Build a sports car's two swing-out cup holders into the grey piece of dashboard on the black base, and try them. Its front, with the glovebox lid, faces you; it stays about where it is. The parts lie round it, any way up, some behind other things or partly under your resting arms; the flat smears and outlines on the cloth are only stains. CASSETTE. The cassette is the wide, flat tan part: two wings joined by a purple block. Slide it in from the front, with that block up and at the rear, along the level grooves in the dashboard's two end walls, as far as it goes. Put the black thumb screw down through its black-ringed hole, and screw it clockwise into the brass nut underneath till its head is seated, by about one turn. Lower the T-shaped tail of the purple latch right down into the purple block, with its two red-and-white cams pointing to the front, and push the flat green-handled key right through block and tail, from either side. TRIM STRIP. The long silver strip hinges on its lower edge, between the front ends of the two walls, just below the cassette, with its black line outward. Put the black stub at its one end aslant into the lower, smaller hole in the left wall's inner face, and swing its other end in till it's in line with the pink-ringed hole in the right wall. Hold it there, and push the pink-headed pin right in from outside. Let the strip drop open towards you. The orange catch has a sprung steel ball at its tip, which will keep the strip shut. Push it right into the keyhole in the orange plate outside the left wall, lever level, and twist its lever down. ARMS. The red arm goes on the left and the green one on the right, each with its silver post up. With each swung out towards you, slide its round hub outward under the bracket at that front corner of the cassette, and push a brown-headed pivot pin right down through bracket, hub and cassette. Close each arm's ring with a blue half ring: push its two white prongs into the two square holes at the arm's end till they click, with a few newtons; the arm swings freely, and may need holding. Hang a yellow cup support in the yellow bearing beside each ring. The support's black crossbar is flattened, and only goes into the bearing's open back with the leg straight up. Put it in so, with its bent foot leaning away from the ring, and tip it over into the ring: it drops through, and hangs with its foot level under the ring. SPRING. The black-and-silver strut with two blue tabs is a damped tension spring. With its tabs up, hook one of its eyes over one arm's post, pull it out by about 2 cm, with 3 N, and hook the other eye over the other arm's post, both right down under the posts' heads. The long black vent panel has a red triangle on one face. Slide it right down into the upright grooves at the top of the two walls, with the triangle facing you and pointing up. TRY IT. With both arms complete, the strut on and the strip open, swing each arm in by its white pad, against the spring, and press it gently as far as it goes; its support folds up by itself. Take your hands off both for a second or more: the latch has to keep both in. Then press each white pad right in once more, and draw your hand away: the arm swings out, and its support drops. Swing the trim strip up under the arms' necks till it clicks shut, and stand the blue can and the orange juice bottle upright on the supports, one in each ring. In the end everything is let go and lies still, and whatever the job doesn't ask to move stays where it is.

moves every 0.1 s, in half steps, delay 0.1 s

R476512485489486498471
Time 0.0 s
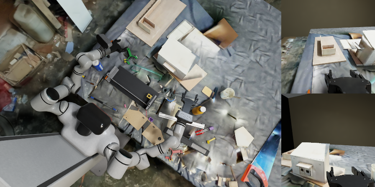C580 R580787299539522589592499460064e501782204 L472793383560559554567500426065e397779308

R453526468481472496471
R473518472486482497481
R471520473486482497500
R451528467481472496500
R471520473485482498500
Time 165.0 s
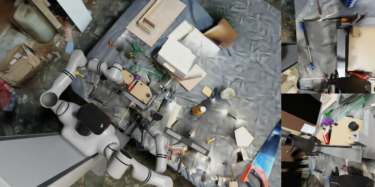C580 R486816277446559559560577478034e525753177 L472811304505599485562509578027e420740333

L492500510
L496500505
hold
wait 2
L498508501502500503490
L497514499505500508490
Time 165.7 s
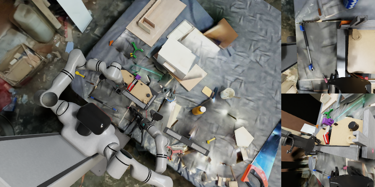C580 R486816277446559559560577478034e525753177 L472811305505599485561509579027e419740333

L497510499504502507490
L497510499506502506490
L498514501508500509490
L498510501506500506490
L500508500506500506490
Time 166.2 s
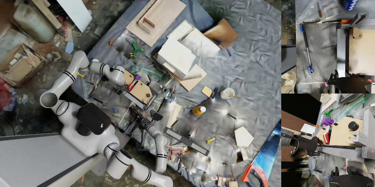C580 R486816277446559559560577478034e525753177 L471814305499599490561509579027e424740331

L501512502505500508490
L500510500504500507490
L500504500
hold
hold
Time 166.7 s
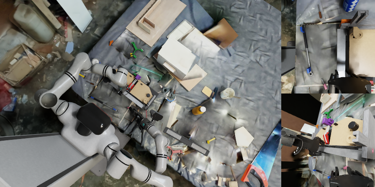C580 R486816277446559559560577478034e525753178 L472815305495600492560509579027e426740329

hold
R498484501503488493490
R498466501507474486490
R500470504513468482493
R498484501511466484500
R498494501509468485500
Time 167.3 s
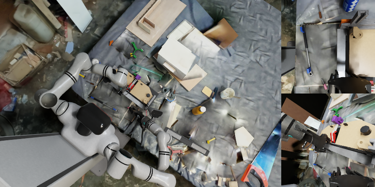C580 R486812277441562552570571494024e529751182 L472816305495600492560509579027e427740328

R498494504509468485500
R498496504509468485500
R498496504511468484500
R497498502511468484500
R497500502508468483500
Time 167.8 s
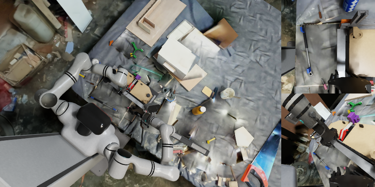C580 R486811278437567540577560522024e534749192 L472816305495600492560509579027e427740328

R497500502508468483500
R497498502511468484500
R498500501511468484500
R498500501509468485500
R497500502508468483500
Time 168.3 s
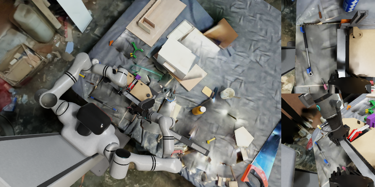C580 R485811278438573528575545549024e537747202 L472815305495600492560509579027e427740328

R498500504510468482500
R499500503511466484500
R498500501509468485500
R497500502508468483500
R497500502510468482500
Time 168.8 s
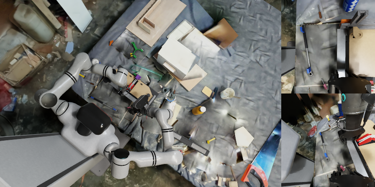C580 R485811278443581517563529572024e538744212 L472815305495600492560509579027e427740328

R497498502511468484500e497496533
R497498499511466484500e497498533
R497498502511466484500
R498498504509468485500
R498508501508468483500
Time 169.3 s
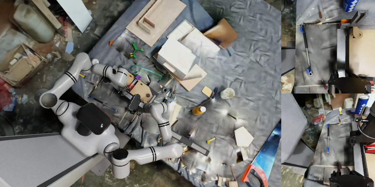C580 R484811279453588509542513590024e538742220 L472815305495600492560509579027e427740328

R497516502510466482500
R496524500509474487500
R496526500505484492500
R498524501502490496500
R498520501503492498500
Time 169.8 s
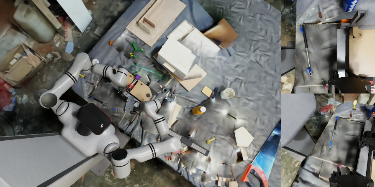C580 R484817279461592505522504597024e536742226 L472815305495600492560509579027e427740328

R498516501502494496500
R499516498502494496500
R498514501503494498500
R498514501502494499500
R497512499502494499500
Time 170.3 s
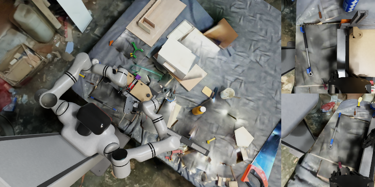C580 R484821279464593505517501599024e536744227 L472815305495600492560509579027e427740328

R498506501
hold
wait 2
R494516502500496500500
R489526502499494498500
R489528502
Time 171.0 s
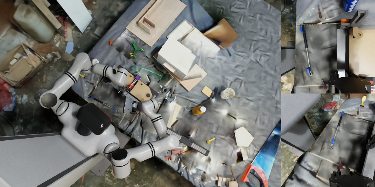C580 R483824279464593504513501599024e535745228 L472816305495600493560509579027e427740328

R494516506
R499514506
R502516506
R502518506
R502518506
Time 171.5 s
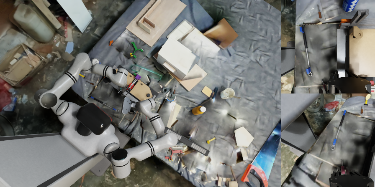C580 R480828279464593503512502599024e533748229 L472816306495600493560509579027e427740328

R502518503 L501496497
R506516501 L501496494
R507514500 L501494494
R510514501501500497477 L501494494
R512510504502500496477 L501494494
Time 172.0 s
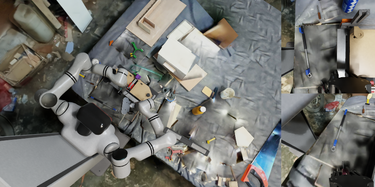C580 R479830279463593503511502599018e532750230 L471816306495600494560508579027e427740328

R512508507502502496488 L501496494
R512506507501502497491 L500498493
R512506507501502497491 L500498493
R512506507502502496491 L500498493
R513506506 L500500493
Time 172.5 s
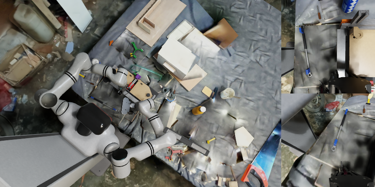C580 R479830279463593502511502599010e532750230 L471816306495600494560508579027e427740329

R513506506 L500500493
R512506504 L501500494
R512506504 L501500494
R512506504 L501500494
R512506504 L501500494
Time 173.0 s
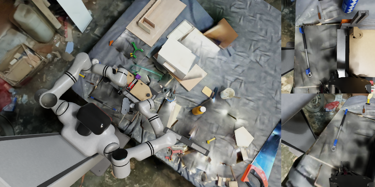C580 R479830279463593503511501599010e533749229 L471816306495600494560508579027e427740329

R512506504 L501500494
R512506504 L501500494
R512506504 L501500494
R512484504 L500500496
R513462501 L500500496
R523434473503512501491
R532422442502522506491
R550432425499524506491
R556438431500524504491
